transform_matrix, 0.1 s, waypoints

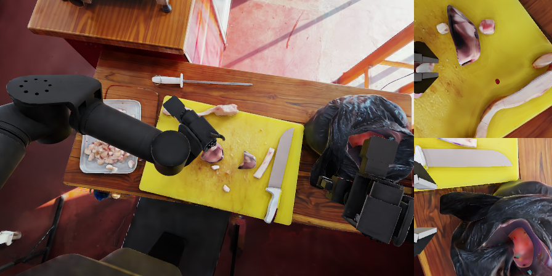R 323 -407 186, 21 -20 -96, -3 -98 19, 54. L 337 -16 69, 0 0 -100, 86 -51 0, 14. Camera 240 -70 734, 18 6 -98, 31 -95 0
right matrix: 0.976 -0.034 0.214 0.323 0.009 -0.980 -0.197 -0.407 0.217 0.194 -0.957 0.186; gripper: 0.054
left matrix: 0.508 0.861 -0.002 0.337 0.861 -0.508 0.001 -0.016 0.000 -0.002 -1.000 0.069; gripper: 0.014

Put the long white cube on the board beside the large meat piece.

right matrix: 0.976 -0.034 0.214 0.322 0.009 -0.981 -0.196 -0.407 0.216 0.193 -0.957 0.186
left matrix: 0.515 0.857 0.000 0.337 0.857 -0.515 0.002 -0.019 0.002 -0.001 -1.000 0.045; gripper: 0.012
